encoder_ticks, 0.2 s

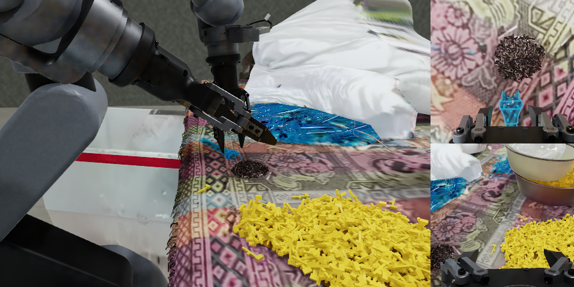R joints -116 71 72 136 24 -33 -37, 304 -332 152, 79 21 -57, 26 -96 2, 90. L joints -35 -81 97 -105 -125 36 -33, 336 -72 26, 7 -16 -99, -90 -43 0, 50. Camera 181 -737 301, 16 92 -37, 98 -18 0
728,2861,2862,3598,2325,1673,1628,90,1648,1130,3149,851,631,2456,1676,50

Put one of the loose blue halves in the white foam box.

728,2861,2862,3598,2325,1673,1628,90,1655,1116,3167,863,633,2434,1683,47
